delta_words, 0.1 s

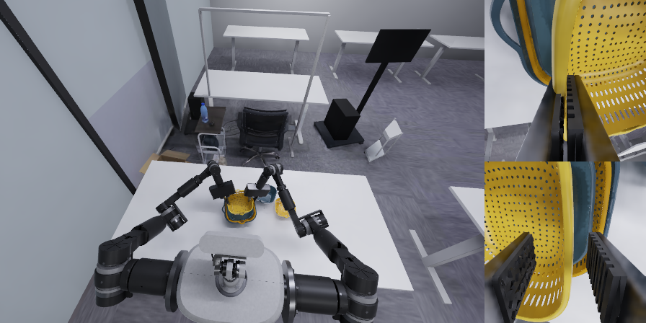R 81 1092 642, -25 97 -4, 95 26 15, 33. L -70 1101 622, 30 89 -34, 95 -26 16, 2. Camera 1270, 1 75 66, 100 -2 0

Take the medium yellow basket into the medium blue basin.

R down 3 tipaway 0 close 1 L right 0 close 2
